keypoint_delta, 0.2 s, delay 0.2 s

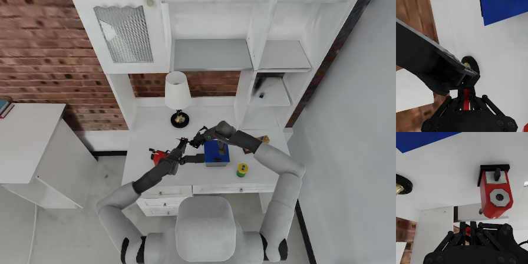R -26 998 618, -61 77 19, -29 0 -96, 8. L -55 997 631, 26 50 82, -15 86 -48, 7. Camera 1195, 1 82 57, 100 -1 0

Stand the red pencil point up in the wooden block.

R500500500505500516495500484 L501500500502494504499506497
